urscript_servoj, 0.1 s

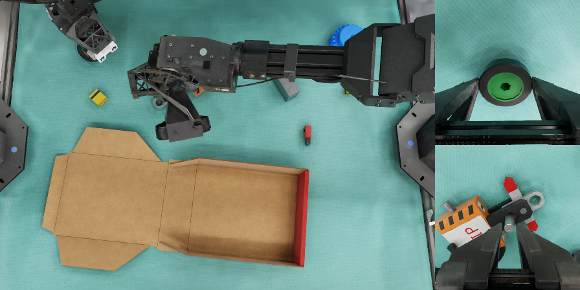R joints -10 43 -29 -7 70 -109, 116 80 67, 14 8 -99, -20 98 5, 15. L joints 47 8 39 -1 43 2, 225 258 26, 0 0 -100, -70 -72 0, 60. Camera -160 13 786, 22 -2 -98, -1 -100 2
servoj([-0.1674, 0.7501, -0.5054, -0.1261, 1.2264, -1.8975]) # right
rq_move(198) # right
servoj([0.8207, 0.1420, 0.6739, -0.0108, 0.7469, 0.0372]) # left
rq_move(25) # left

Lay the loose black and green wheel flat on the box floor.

servoj([-0.1703, 0.7499, -0.5055, -0.1258, 1.2264, -1.9002]) # right
rq_move(138) # right
servoj([0.8182, 0.0316, 0.6451, -0.0093, 0.8780, 0.0327]) # left
rq_move(182) # left
